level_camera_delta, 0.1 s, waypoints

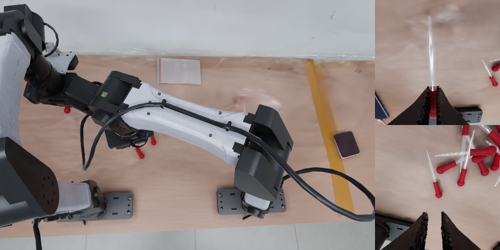R -89 598 164, -2 100 1, 95 2 33, 18. L -252 567 247, 3 100 -2, 100 -4 -2, 9. Camera 717, 8 94 32, 100 -9 0

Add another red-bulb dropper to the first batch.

R503497494499502497501 L492485496503494504493
